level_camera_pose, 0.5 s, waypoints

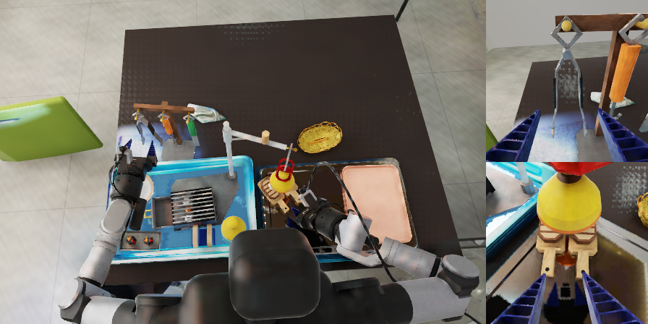R 179 1242 357, -47 67 57, 76 -1 64, 47. L -365 1144 552, 8 15 99, 100 0 -8, 73. Camera 1356, -1 92 38, 100 1 0
R545811339453567557576499564047 L409786388508515599600500492073

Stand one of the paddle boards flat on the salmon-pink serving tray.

R552814343459566563583499555046 L409786388508515599600500492074
